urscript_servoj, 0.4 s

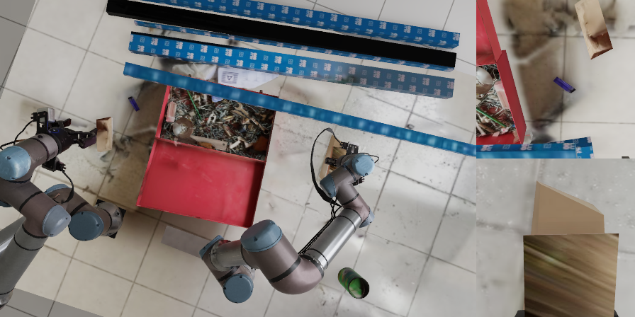R joints 58 -61 95 -125 -88 -221, 613 -541 59, 3 1 -100, 16 -99 -1, 62. L joints 73 -127 112 -102 -82 -16, 366 381 420, 48 -1 -88, -1 100 -2, 88. Camera 414 -140 1511, 4 1 -100, 37 -93 1
servoj([1.0071, -1.0672, 1.6594, -2.1885, -1.5418, -3.8499]) # right
rq_move(74) # right
servoj([1.2695, -2.2250, 1.9565, -1.7807, -1.4385, -0.2799]) # left
rq_move(0) # left

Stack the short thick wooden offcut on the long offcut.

servoj([1.0061, -1.0611, 1.6691, -2.2043, -1.5418, -3.8509]) # right
rq_move(0) # right
